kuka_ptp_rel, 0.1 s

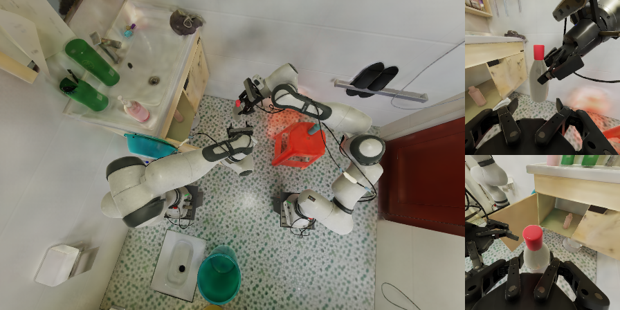R joints 146 -65 -95 -97 -22 125 -66, 545 23 741, -24 71 -66, 95 32 0, 59. L joints -82 7 24 -130 88 123 -132, 470 16 713, 92 15 -37, 16 -99 0, 89. Camera 72 -1 1550, 23 5 -97, 7 -100 -3

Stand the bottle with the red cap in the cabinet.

R: GRIP(18.5)
L: PTP_REL {A1 0.67, A2 1.14, A3 0.48, A4 0.85, A5 0.36, A6 1.14, A7 -0.04}
